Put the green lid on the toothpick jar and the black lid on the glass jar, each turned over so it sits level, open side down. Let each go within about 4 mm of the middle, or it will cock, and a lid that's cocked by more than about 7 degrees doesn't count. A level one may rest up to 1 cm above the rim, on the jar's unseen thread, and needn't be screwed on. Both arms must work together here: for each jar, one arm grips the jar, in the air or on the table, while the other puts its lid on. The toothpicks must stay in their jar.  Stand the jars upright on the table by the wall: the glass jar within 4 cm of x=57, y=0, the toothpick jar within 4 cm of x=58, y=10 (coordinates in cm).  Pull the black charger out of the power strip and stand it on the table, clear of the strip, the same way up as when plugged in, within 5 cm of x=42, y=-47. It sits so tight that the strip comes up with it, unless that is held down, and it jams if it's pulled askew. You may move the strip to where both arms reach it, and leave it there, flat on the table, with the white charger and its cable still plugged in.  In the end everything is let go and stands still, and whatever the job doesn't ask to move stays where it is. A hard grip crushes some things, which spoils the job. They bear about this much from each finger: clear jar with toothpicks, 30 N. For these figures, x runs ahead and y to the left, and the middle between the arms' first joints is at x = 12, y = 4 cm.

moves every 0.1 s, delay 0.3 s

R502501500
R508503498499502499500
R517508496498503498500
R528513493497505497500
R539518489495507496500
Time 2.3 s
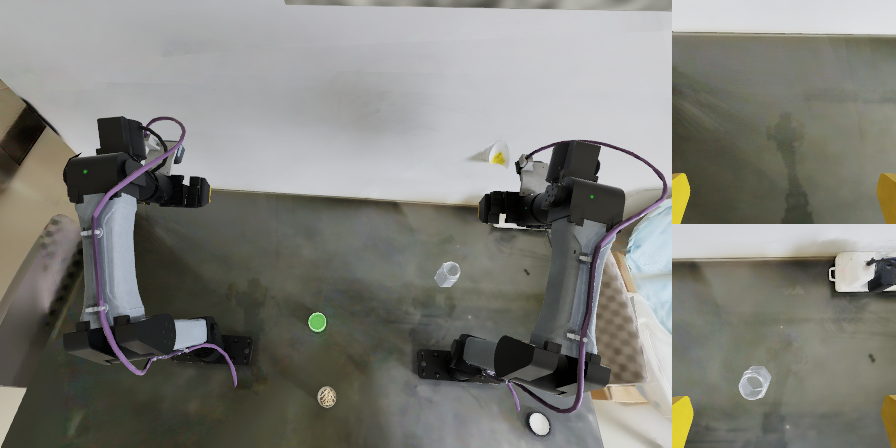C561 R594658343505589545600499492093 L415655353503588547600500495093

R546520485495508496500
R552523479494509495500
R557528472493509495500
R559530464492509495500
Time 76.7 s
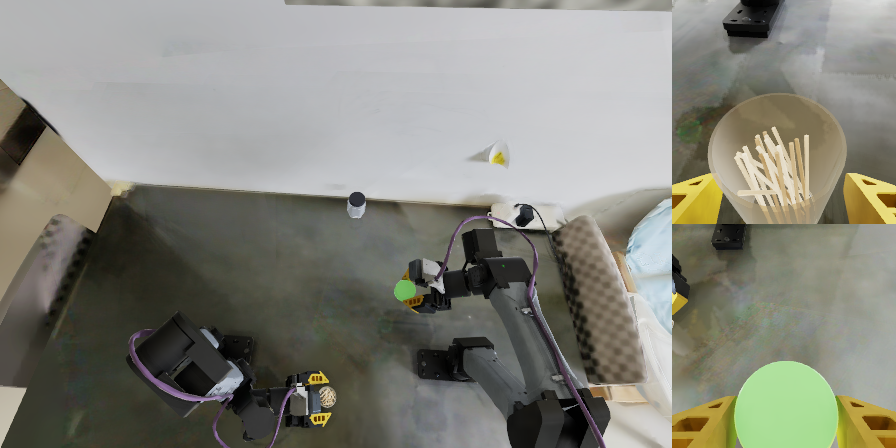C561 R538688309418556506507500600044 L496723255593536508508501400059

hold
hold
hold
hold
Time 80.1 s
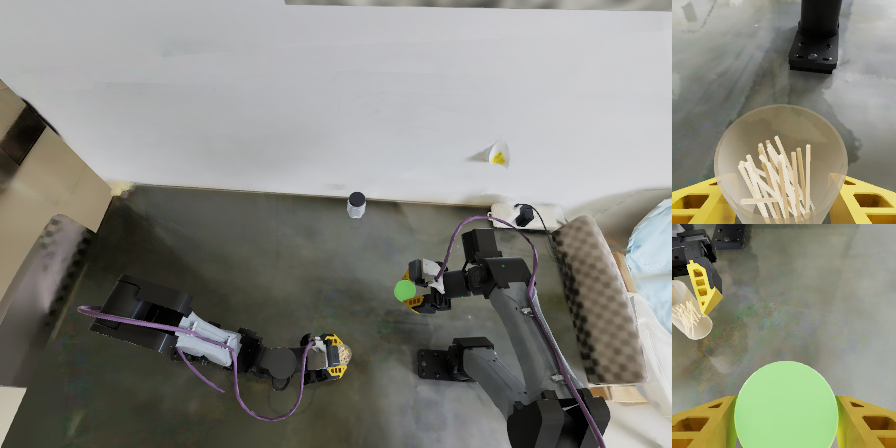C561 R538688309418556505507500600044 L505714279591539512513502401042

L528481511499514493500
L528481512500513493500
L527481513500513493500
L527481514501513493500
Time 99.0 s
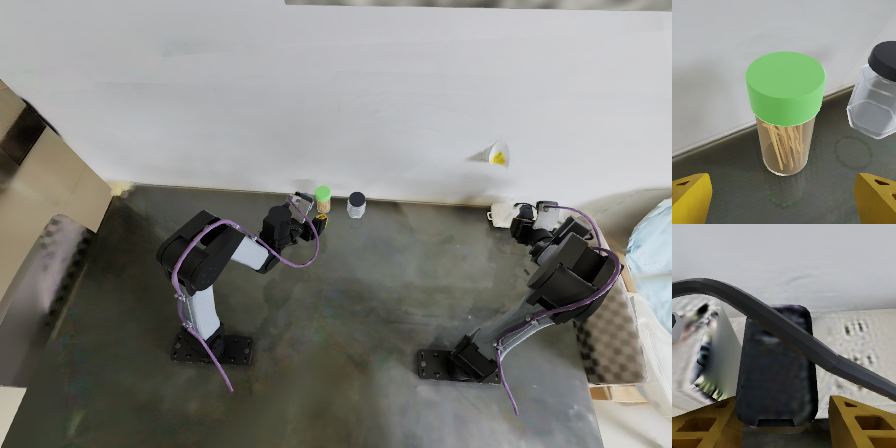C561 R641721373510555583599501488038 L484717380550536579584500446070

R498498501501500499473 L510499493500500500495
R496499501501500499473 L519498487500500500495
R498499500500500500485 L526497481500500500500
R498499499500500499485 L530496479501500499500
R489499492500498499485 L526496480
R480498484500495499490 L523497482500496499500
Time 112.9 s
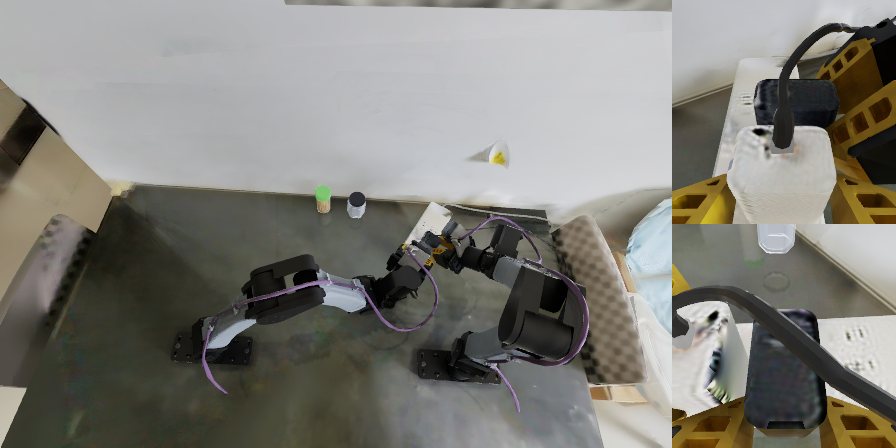C561 R568716351433549556561494579028 L558713344558528576579501439044

R496496498501498503490 L476573484488504523490
R496496498501498503490 L476573484488504523490
R496500496498499503490 L476573484488504524490
R498504494496500502490 L476573484488504524490
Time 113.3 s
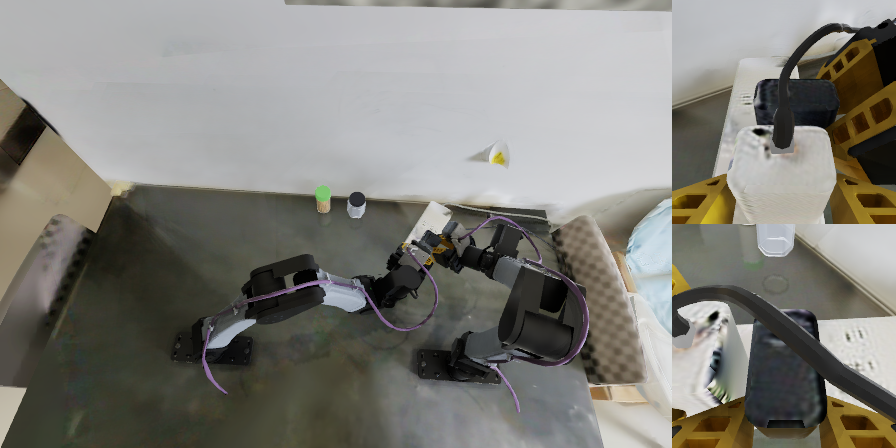C561 R568715352433549556561494579028 L558713345558528576579501439044

R498507493495500501490 L476573484488504524490
R498507493495500501490 L476573484488504523490
R498510492494500501490 L476573484488504523490
R499513490492501500490 L476573484488504524490
R499516489491502500490 L476573484488504524490
R500518488490502499490 L476573484488504523490
R500519488489502499490 L476573484488504523490
R500519488490502499490 L476573484488504524490
R500519488490502499490 L476573484488504524490
R501519488490502499490 L476573484488504524490
R500519488490502499490 L476573484488504523490
R500519488490502499490 L476573484488504524490
R500519488490502499490 L476573484488504524490
R501518488490502499490 L476573484489504524490
R500517489490502499490 L476572484489504524490
R499516489491502500490 L476571485490504524490
R499515490492501500490 L476570485490504524490
R500513491493501500490 L476569486491504524490
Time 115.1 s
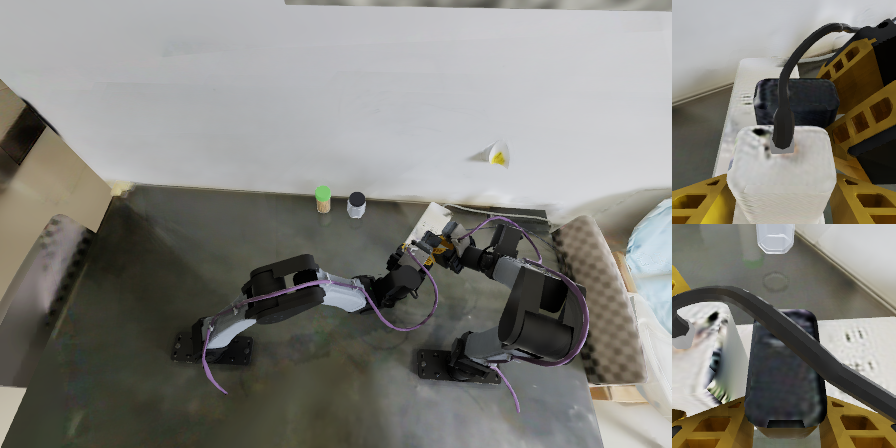C561 R568716351434550556562495578028 L558714344559529576579500439044

R499511492494501500490 L475566487492503524490
R498506493496500501490 L475562487493503524490
R498504494 L475560488493503524490
R498503495 L475559488494503524490
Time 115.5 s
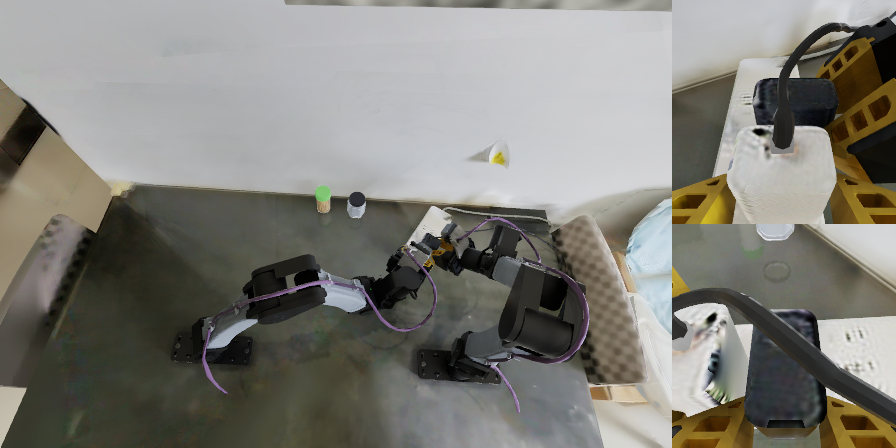C561 R569719350435553554563498578028 L558716343560531574578498438044

R497503495 L475559489494503524490
R497503495 L475559489494503524490
R496495498500498503490 L475559488494503524490
R495487502503497505490 L475559489494503524490
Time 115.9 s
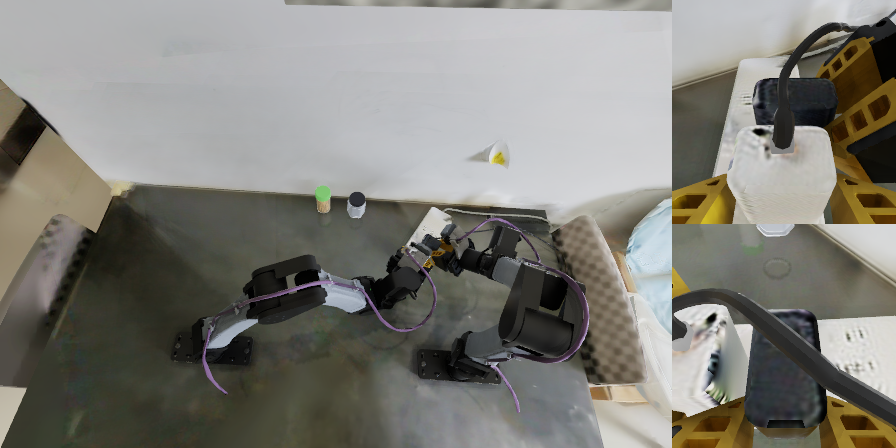C561 R569719350435553554563498578028 L558716343560531574578498438044

R494479506506496507490 L475559489494503524490
R493472509509495508490 L475559489494503524490
R493472509509495508490 L475559489494503524490
R493473509509495508490 L475559489494503524490
R493473509508495508490 L475559489493502524490
R493473509508495508490 L475559489493502524490
R493473509508495508490 L475559489493502524490
R493473509508495508490 L475559489494502524490
R493474508508495508490 L475559489493502524490
R497489504504498502490 L477557488493503522490
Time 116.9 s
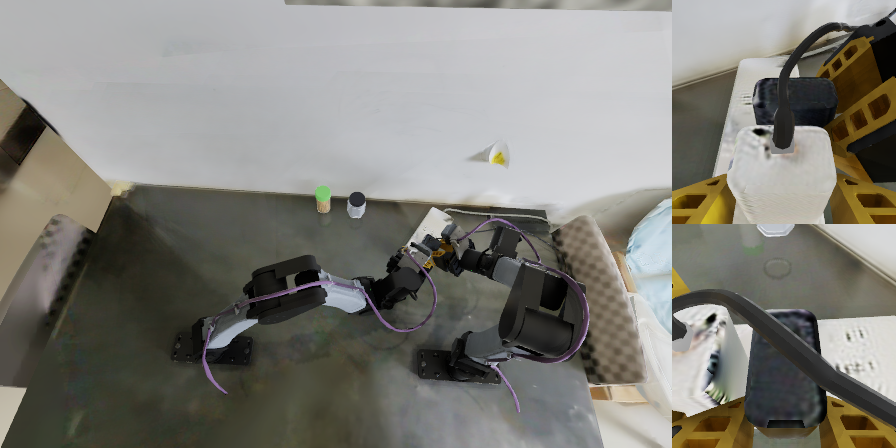C561 R569718350435553554563499578028 L559716343560531574578498437044

R502505500499502496490 L477558488493503522490
R504511500498503494490 L477557488492503522490
R504511500498503494490 L477557488492503522490
R504511500498503494490 L477557488493503522490
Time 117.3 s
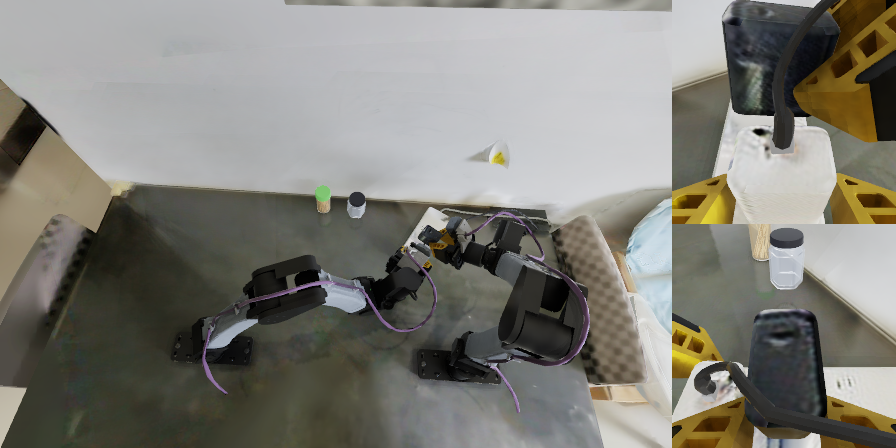C561 R566709352425539554558499581028 L558717343558532575579500438044

R504511500498503494490 L477557488493503522490
R504510499499502495490 L477557488492503522490
R503508499499502497490 L477557488492503522490
R502506499 L477557488493503522490
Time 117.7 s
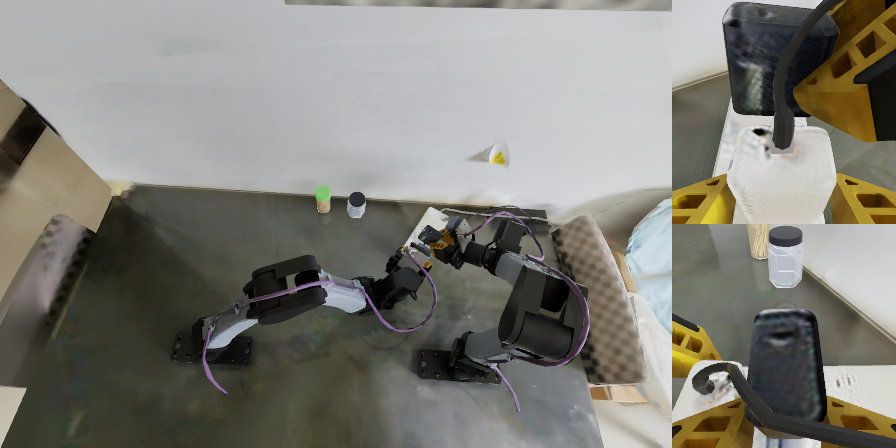C561 R566710352427541554559498581028 L558717343558532575579500438044

R502503500 L477557488492503522490
R502501501 L477557488492503521490
L477557488492503521490
L477557488493503522490
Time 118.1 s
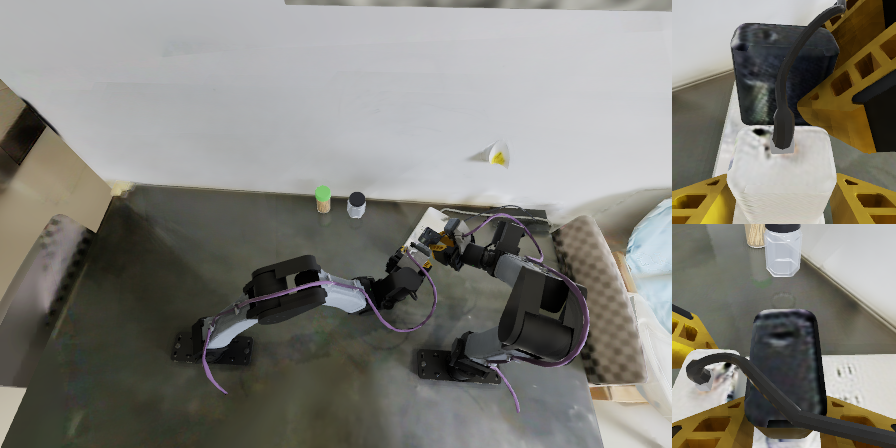C561 R567712352429544555560498580028 L558717343558532575579500438044

R509502492496502497490 L477557488493503522490
R518503483492504493490 L477557488492503522490
R524503476491504494490 L477557489492503521490
R529503473491503495490 L477557488492503521490
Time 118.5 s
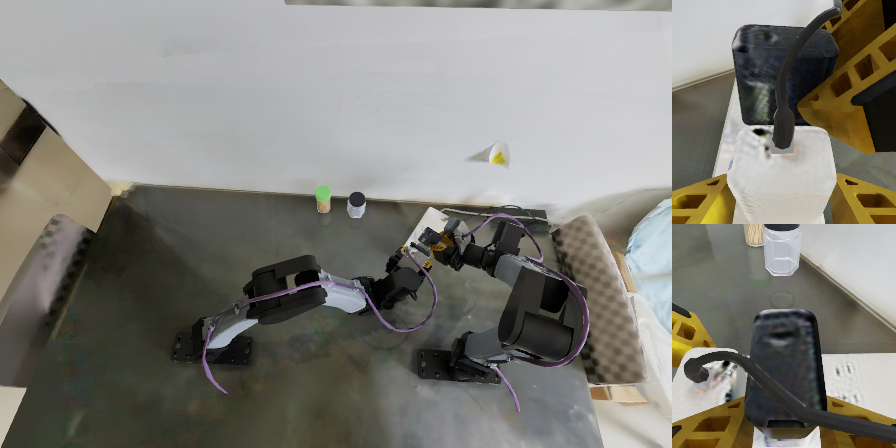C561 R567712352429544555560497580028 L558717343558532575579500438044

R529505473493504498490 L481546490494502518490
R527506473494505500490 L484534492495502514490
R524509473495509501490 L488523494496502511490
R522512474496511502490 L492511496498501507490
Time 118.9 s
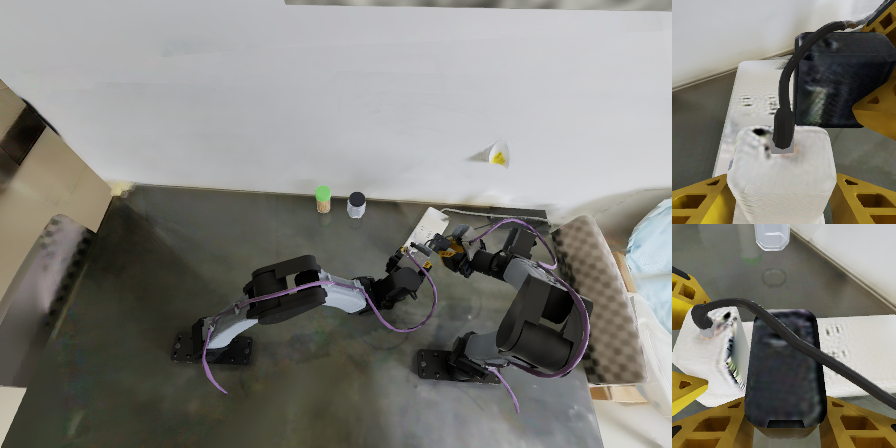C561 R576713346436551557565496576028 L558717343558532575579500438044

R522513477496514503490 L496500497499501504490
R525513483496515504490 L500489499500501500490
R529509492497516503490 L500490499500501501520
R533508497498516502490 L499491499499501501520
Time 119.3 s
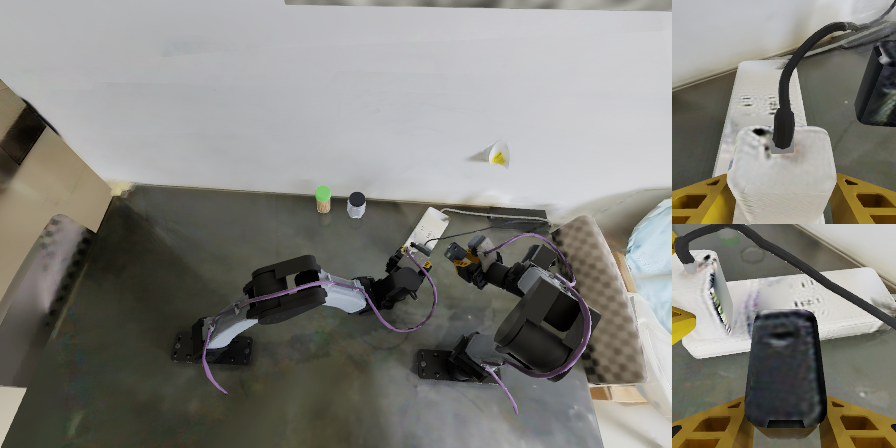C561 R585716339445553564574497567028 L558717343558532575579500438044

R534509500498517503490 L500491498500501501515
R535511500498518504490 L501487499
R535513500497519505490 L496480492
R536513500497519505490 L491475484
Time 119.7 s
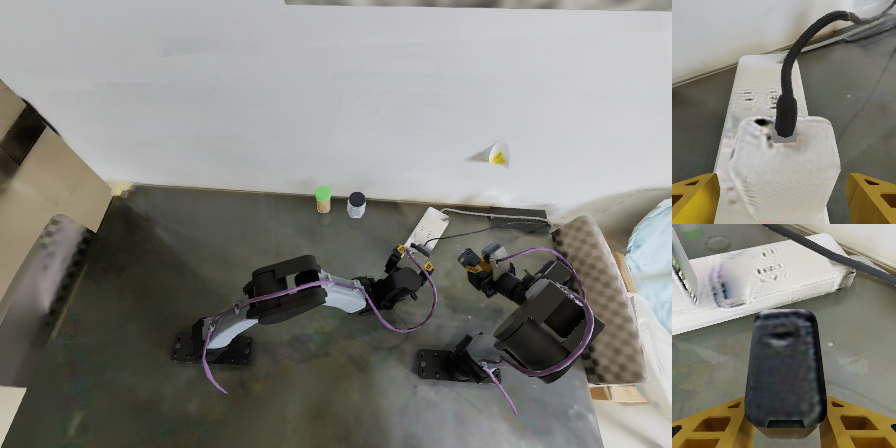C561 R596717338457553573584495553028 L557718343557534574579502438062

R537513501497520505490 L485471477
R538513502497520505490 L483463473501500496500
R537513502498519505490 L483456475502499494500
R537513502498518504490 L482457478501498494500
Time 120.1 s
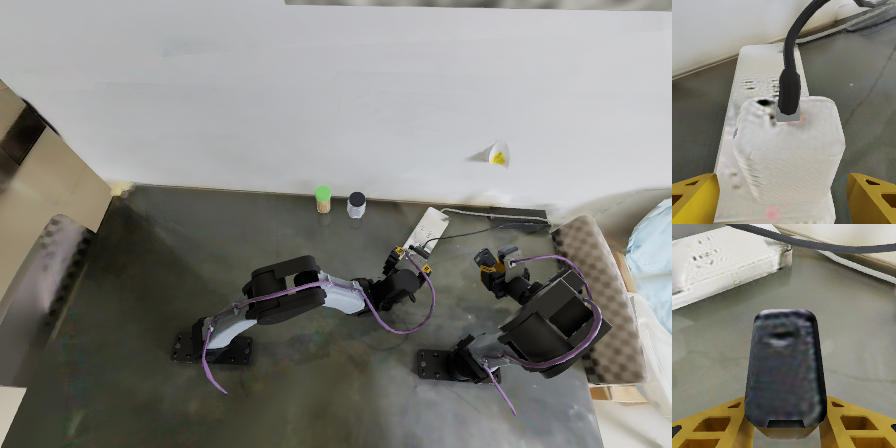C561 R607720338471553580593496537028 L554720340557537573578504437062

R527511500498513504490 L484466486501497495500
R523511501498510503490 L488475493501497495500
R521511501499507503490 L492481498501497496500
R518510501499506503490 L493484499501497496500
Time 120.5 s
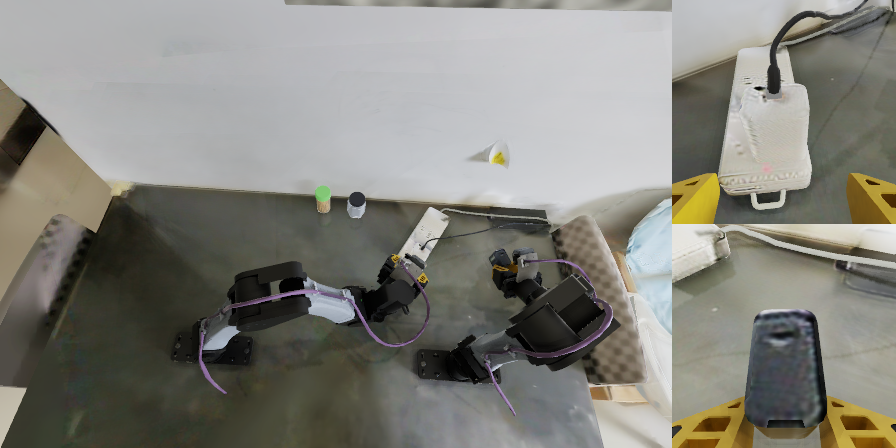C561 R617722338483553583598498521028 L551712333559535572576504436062

R519508502499504502490 L494482499501498496500
R519505504500503500490 L494482499501498496500
R520506505 L496482499501499496500
R516505503 L499484499501499496500
